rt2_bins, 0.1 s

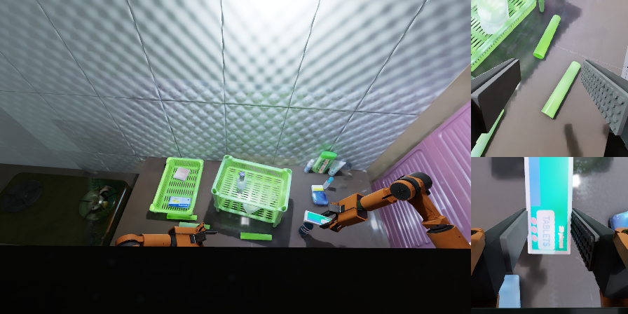R 320 -345 160, 8 25 -97, 95 -32 -1, 38. L 244 66 159, 20 -63 -75, -95 -30 0, 56. Base. Camera 57 0 944, 59 0 -81, 1 -100 0

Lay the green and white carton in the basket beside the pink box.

0 122 137 132 128 128 134 131 126 126 128 128 128 128 58 128 128 128
